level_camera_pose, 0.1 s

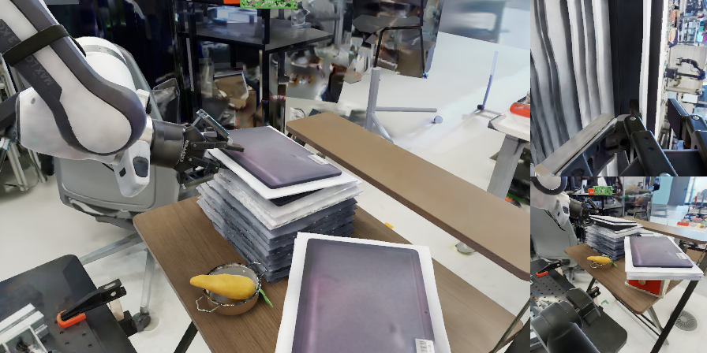R -58 380 705, 80 40 44, 34 -92 22, 32. Camera 572, 0 51 86, 100 0 0
R485595426580540544534408522032

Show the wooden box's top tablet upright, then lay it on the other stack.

R479598421578548541539412529032
